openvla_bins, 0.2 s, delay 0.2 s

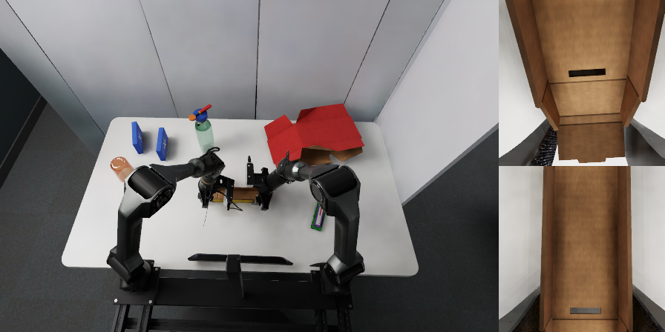R 22 112 1057, -46 45 77, 2 -86 51, 53. L -166 107 1055, -23 50 83, -1 86 -52, 46. Camera 978, 0 -51 -86

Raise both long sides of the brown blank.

128 128 127 128 128 128 125 128 129 128 129 127 127 229
